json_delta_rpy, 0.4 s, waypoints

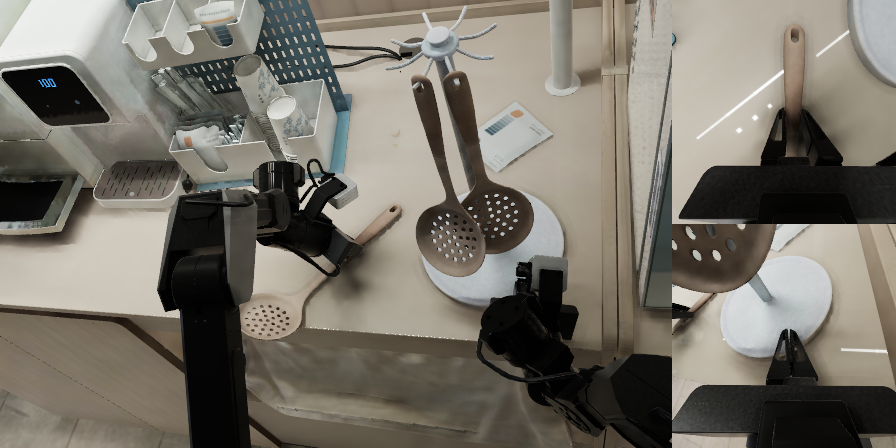R 435 91 23, 85 25 -46, 12 -95 -30, 0. L 497 358 14, 37 -30 -88, -59 -81 3, 19. Camera -5 4 871, 50 36 -79, 22 -93 -29

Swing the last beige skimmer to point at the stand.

{"right": {"position": {"x": -6.5, "y": -11.3, "z": -25.5}, "rotation": {"roll": -3.2, "pitch": 2.9, "yaw": -0.1}}, "left": {"position": {"x": -29.8, "y": 27.1, "z": 13.5}, "rotation": {"roll": 0.3, "pitch": -1.8, "yaw": -25.3}, "grip": 0.00}}
